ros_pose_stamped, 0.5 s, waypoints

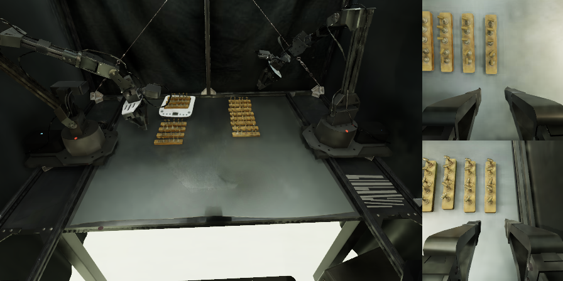R 363 -251 89, 2 64 -77, 100 -3 0, 27. L 41 248 91, -1 -32 -95, -100 2 0, 28. Camera -696 24 588, 79 -3 -62, -4 -100 -1
right_pose: {position: {x: 0.3633, y: -0.2510, z: 0.0891}, orientation: {x: -0.676, y: -0.654, z: -0.244, w: 0.237}}
right_gripper: {position: 0.0271}
left_pose: {position: {x: 0.0406, y: 0.2481, z: 0.0906}, orientation: {x: 0.689, y: -0.706, z: 0.114, w: 0.116}}
left_gripper: {position: 0.0280}

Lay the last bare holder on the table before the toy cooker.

finished: true
